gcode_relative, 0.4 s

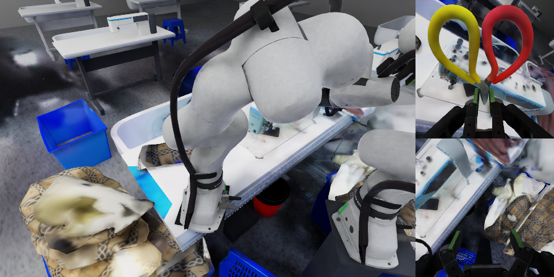R 348 -335 377, 45 0 -89, 0 -100 0, 86. L 351 -39 272, 65 56 -52, 76 -40 51, 17. Camera -525 168 739, 75 15 -64, 20 -98 0

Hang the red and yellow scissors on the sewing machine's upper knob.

T2 G91 G1 X-5.0 Y-5.6 Z-54.9 A6.1 B6.5 C-4.1 S0.0
